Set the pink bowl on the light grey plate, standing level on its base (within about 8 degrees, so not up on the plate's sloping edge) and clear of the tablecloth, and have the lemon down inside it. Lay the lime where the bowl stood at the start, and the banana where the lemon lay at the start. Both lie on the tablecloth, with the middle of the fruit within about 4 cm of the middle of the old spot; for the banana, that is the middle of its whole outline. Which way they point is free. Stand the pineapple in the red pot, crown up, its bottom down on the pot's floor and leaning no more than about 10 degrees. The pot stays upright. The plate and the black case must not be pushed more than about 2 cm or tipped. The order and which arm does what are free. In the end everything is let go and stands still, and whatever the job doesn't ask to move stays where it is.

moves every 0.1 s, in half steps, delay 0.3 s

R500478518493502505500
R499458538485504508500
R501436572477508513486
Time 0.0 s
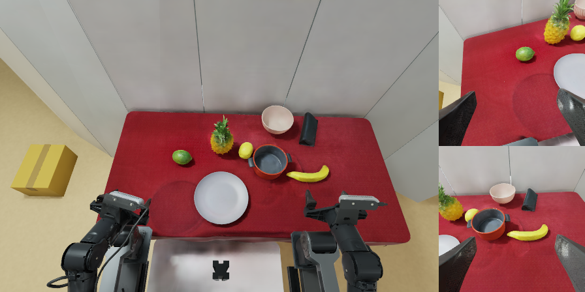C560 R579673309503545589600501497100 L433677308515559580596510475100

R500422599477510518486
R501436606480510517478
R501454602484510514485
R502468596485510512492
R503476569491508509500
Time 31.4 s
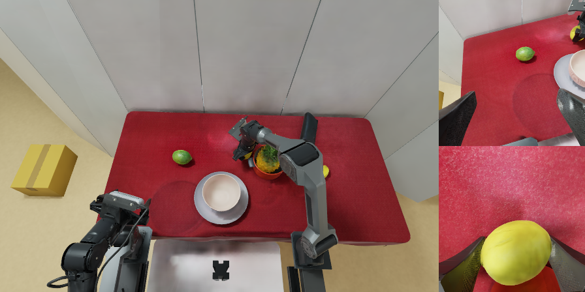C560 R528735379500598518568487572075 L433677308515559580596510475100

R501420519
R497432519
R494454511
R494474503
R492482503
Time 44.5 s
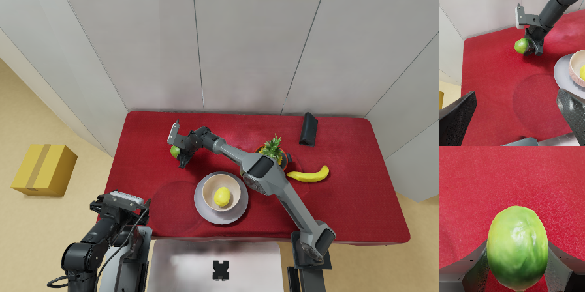C560 R457725371454587519523491597052 L433677308515559580596510475100

R511498506500502500490
R520494508500506500490
R548494520500514500490
R569496531500522500490
R583498543500528500490
R562500537500522500490
R561500534502520501490
R568502533502522501490
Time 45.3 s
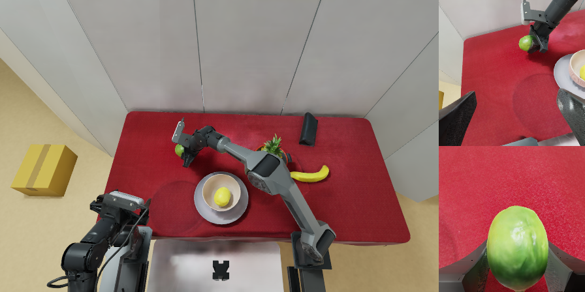C560 R465723373457587522530491595052 L433677308515559580596510475100

R579504534500526500490
R561504530500520500490
R566504534502522501490
R572504535502522501490
R580504537502526501490
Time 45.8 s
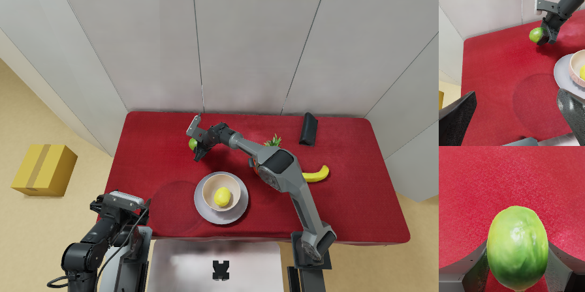C560 R480723380462588528545491589052 L433677308515559580596510475100

R561504530502520501490
R565504531502520501490
R571504532501522503490
R581504535499524502490
R562504528500520500490
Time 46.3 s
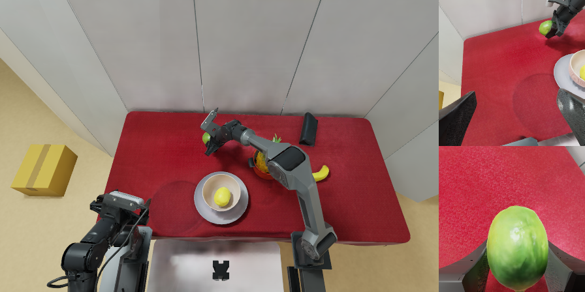C560 R492723385466588534556490582052 L433677308515559580596510475100

R566504530500520500490
R574504532502522501490
R582504533502524501490
R564506529502520501490
R568506531502520501490
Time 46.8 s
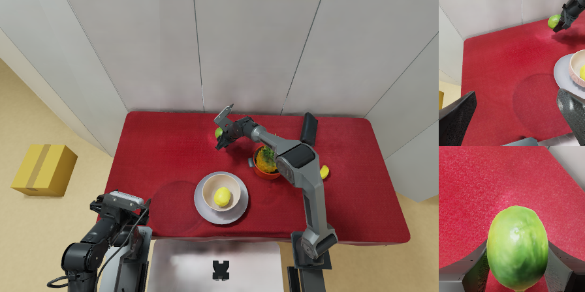C560 R505723391471588538567491574052 L433677308515559580596510475100

R572506531502522501490
R580504533502524501490
R565504527502520501490
R568504529502520501490
R573504529500520500490
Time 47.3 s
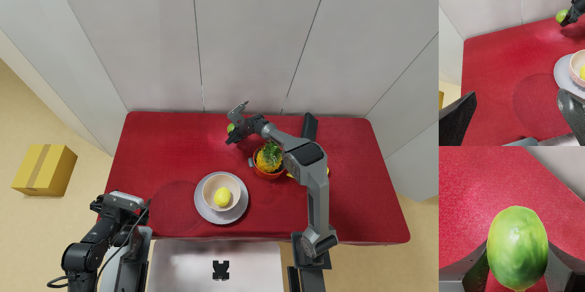C560 R519723397477588542577490563052 L433677308515559580596510475100

R581504531500524500490
R564504524500518500490
R569504527502520501490
R574504532502520501490
R581504535502524501490
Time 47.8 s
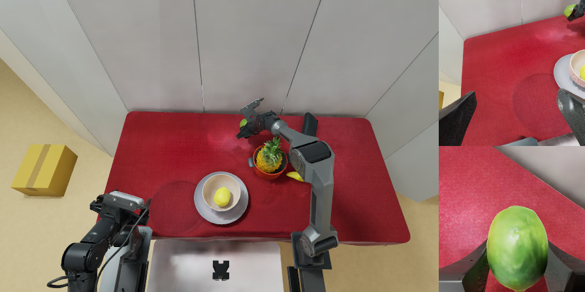C560 R534723402483588545585490551052 L433677308515559580596510475100

R563502530502518501490
R566510530502520501490
R573520529499520502490
R581526531497522501490
R564522524497518501490
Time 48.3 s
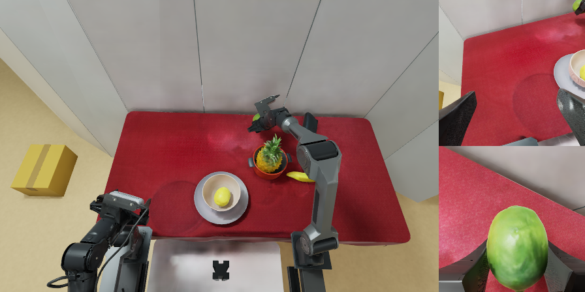C560 R548722409489587549592490538052 L433677308515559580596510475100

R560530522499518502490
R557536521500516500490
R550540521500514500490
R541532521500512500490
R529532517502508501490
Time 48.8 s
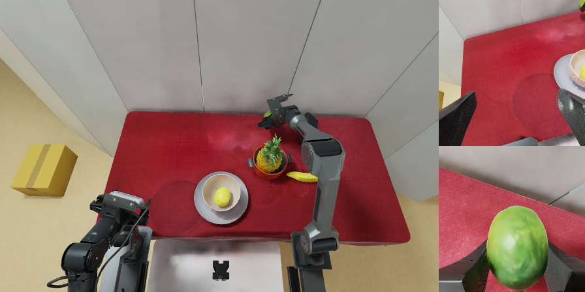C560 R561726413495587549596490527052 L433677308515559580596510475100

R519532512
R512534508
R508528506
R505528503
R504530502
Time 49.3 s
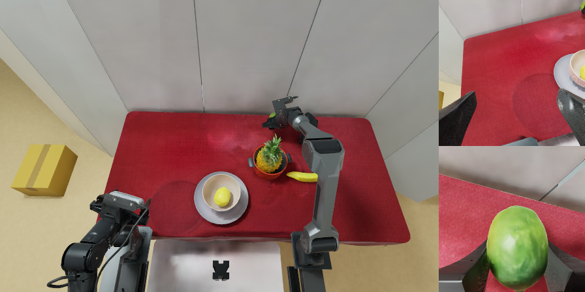C560 R565730415497587549597490523052 L433677308515559580596510475100

R504532502
R504534500
R504534497
R504528497
R504524497
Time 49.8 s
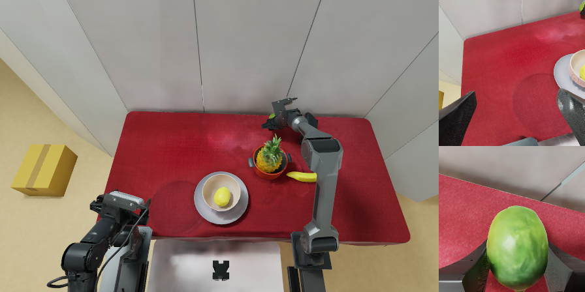C560 R565733416497587550597490523052 L433677308515559580596510475100

R504522497498502499520
R504520497498502499520
R505518498498502499517
R505518498
R504516497
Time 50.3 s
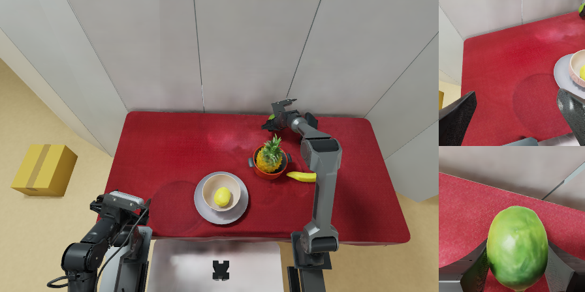C560 R566734416498587550597490523070 L433677308515559580596510475100

R501510498
R501504498
hold
hold
hold
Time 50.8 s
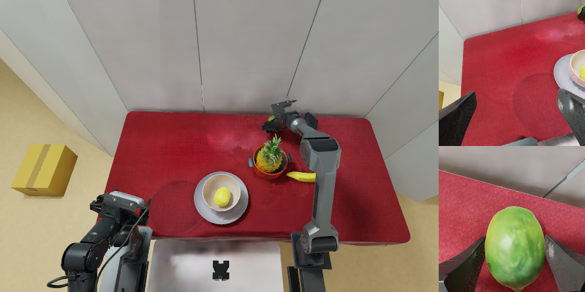C560 R566736416498587550597490522071 L433677308515559580596510475100

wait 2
R499474484
R500448469
R516420456498492495500
R530404455495484488500
R545418452491476482500
R559440447486472479500
R548464455489476483500
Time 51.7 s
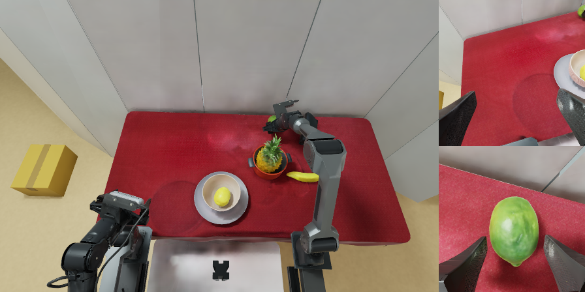C560 R567727410498587549596487526071 L433677308515559580596510475100

R549478449486474484500
R552482444488472485500
R547484443487472486500
R549486440487472486495
R548490435487472486495
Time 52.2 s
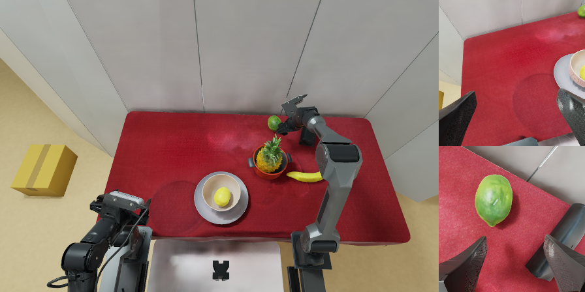C560 R579719401502591542587478544071 L433677308515559580596510475100

R547492432489472487500
R542496427489472487500
R540498424488472489500
R536498426488472489500
R530500421487472491500
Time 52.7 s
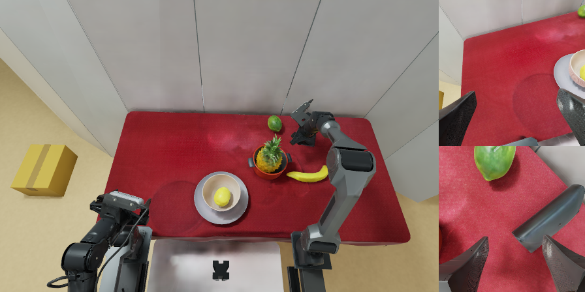C560 R590718388504594535575474561067 L433677308515559580596510475100

R523502417487470491500
R517504414487470491500
R507506413488470494500
R499506411488470494500
R492506415488470494500
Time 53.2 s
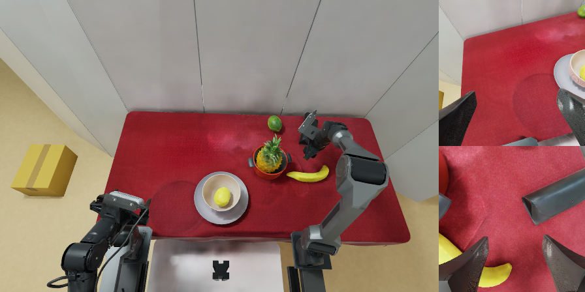C560 R597719372505596528559475577067 L433677308515559580596510475100

R482508423489472494500
R476510433492474494500
R475508444494478495500
R477506454496480495500
R477504466496482495500
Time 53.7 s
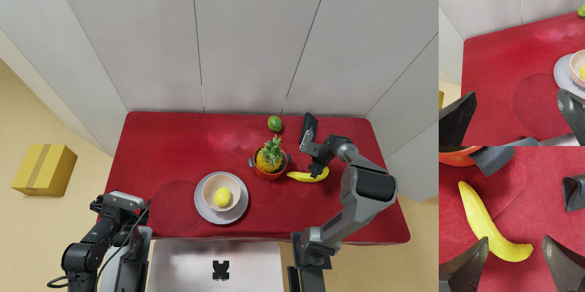C560 R595721354504598520544481588067 L433677308515559580596510475100

R484502478496488498500
R485504485498490499500
R486506488498492499500
R485508490498490499500
R485508490498492499500
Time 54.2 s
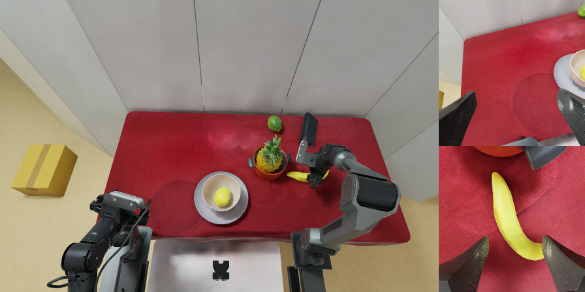C560 R592723347504599517535483592067 L433677308515559580596510475100

R485508490498492499500
R486508488498492499500
R487508491498492499500
R492504494
R495500497
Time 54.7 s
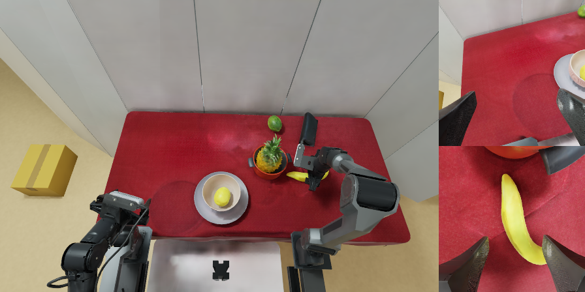C560 R590725345504599516532484593067 L433677308515559580596510475100

R495500497
R495498497
R496498500
R496498500
hold
hold
